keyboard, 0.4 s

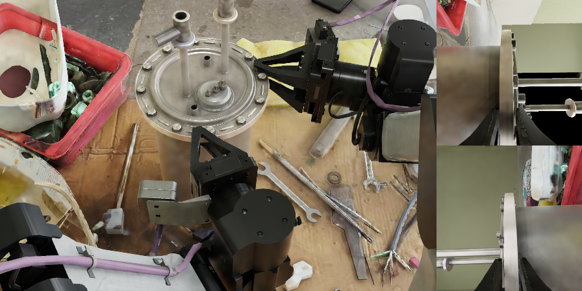R 60 550 521, -97 0 24, 0 100 -3, 13. L -21 549 404, -38 0 93, 1 -100 0, 13. Camera 784, 0 81 59, 100 0 0

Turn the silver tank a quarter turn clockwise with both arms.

R> d2 s8 i1 e5 x13 L> a8 w1 e4 x13
